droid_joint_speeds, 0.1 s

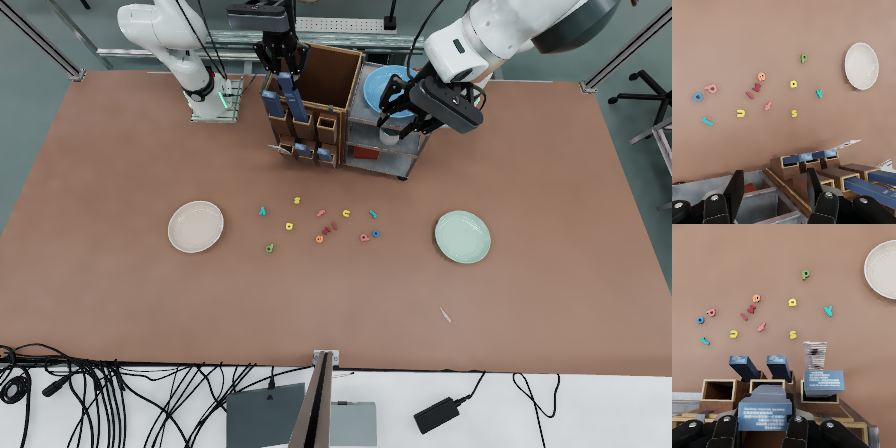R joints -4 -39 53 -123 18 114 56, 288 -103 414, 35 5 -94, -22 -97 -13, 33. L joints 4 -6 -32 -101 -27 107 -12, 463 143 470, 1 -43 -90, -19 -89 42, 56. Camera 837 26 930, -32 0 -95, -2 100 1

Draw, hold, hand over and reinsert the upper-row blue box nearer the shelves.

[-0.14, 0.25, 0.17, 0.12, -0.10, -0.07, 0.04, 0.63, 0.00, 0.00, 0.00, 0.00, 0.00, 0.00, 0.00, 0.37]
